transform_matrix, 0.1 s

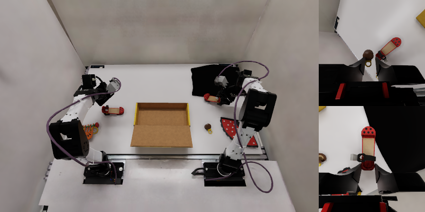R 402 -365 71, 34 45 -83, 86 -51 7, 38. L 376 347 147, 66 -10 -75, -62 -63 -46, 34. Camera -209 2 946, 54 2 -84, 1 -100 -2
right matrix: 0.395 0.855 0.336 0.402 0.729 -0.514 0.452 -0.365 0.559 0.066 -0.826 0.071; gripper: 0.038
left matrix: 0.425 -0.622 0.657 0.376 -0.769 -0.631 -0.099 0.347 0.477 -0.463 -0.747 0.147; gripper: 0.034

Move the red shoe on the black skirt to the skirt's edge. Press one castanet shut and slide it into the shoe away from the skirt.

right matrix: 0.201 0.939 0.278 0.383 0.740 -0.332 0.585 -0.344 0.641 0.088 -0.762 0.094; gripper: 0.027
left matrix: 0.349 -0.794 0.498 0.362 -0.888 -0.450 -0.095 0.334 0.299 -0.409 -0.862 0.134; gripper: 0.023
